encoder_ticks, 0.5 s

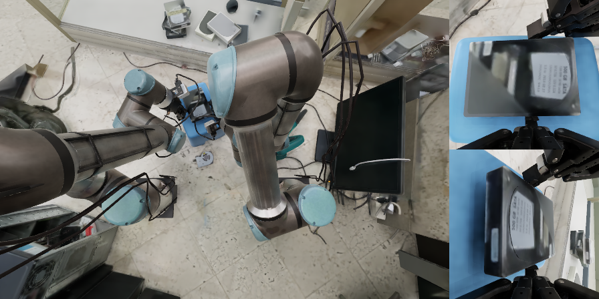R joints 108 -39 144 -249 -79 88, 419 51 67, 70 43 -57, 54 21 82, 0. L joints 60 -79 146 -167 -98 -142, 380 173 66, 9 -21 -97, -93 -37 0, 1. Camera 78 -10 838, 16 0 -99, 0 -100 0
3281,1602,3686,-787,1146,3055,0,2732,1144,3708,146,934,427,1

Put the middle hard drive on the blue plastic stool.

3301,1652,3679,-834,1138,3064,0,2723,1178,3736,75,929,421,0
